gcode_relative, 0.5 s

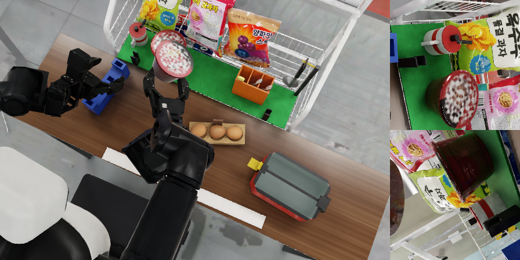R 562 -21 182, 88 46 -12, -36 80 48, 85. L 508 129 166, 76 -15 -64, -21 -98 -1, 92. Camera 175 -279 1249, 22 9 -97, 39 -92 0

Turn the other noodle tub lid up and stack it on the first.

T1 G91 G1 X54.5 Y26.0 Z-1.7 A-12.3 B-3.7 C5.3 S74.2
T2 G91 G1 X0.0 Y0.0 Z0.0 A0.0 B0.0 C0.0 S91.8
